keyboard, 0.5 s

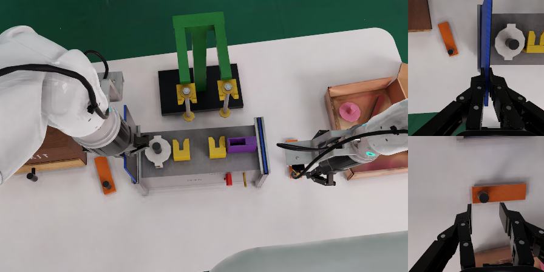R 243 899 253, -17 98 10, -4 -11 99, 37. L -151 735 231, -1 99 13, 100 0 7, 5. Camera 980, 0 94 34, 100 0 0

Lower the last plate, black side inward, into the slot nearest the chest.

L> f6 w3 k1 x5
